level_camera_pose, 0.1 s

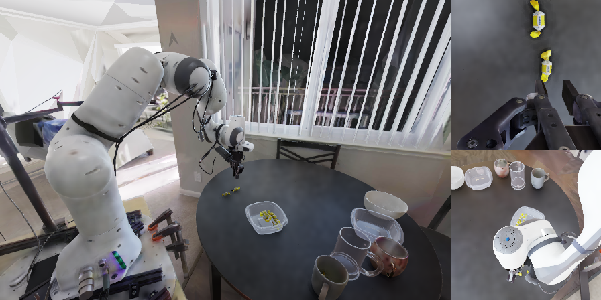R 56 554 882, 0 100 0, -41 0 91, 24. Camera 663, 0 41 91, 100 1 0
R514639470500600500459500591024

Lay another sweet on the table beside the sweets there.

R515639470500600500459500591024
